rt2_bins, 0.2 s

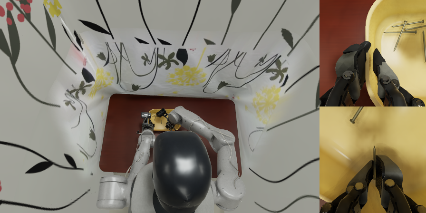R 411 -26 13, -6 18 -98, 66 -73 -17, 2. L 443 125 50, 74 2 -68, 0 -100 -3, 3. Camera 63 53 1332, 36 -1 -93, 0 -100 1

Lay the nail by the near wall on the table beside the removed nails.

0 127 128 139 128 128 129 255 128 128 128 128 128 128 255
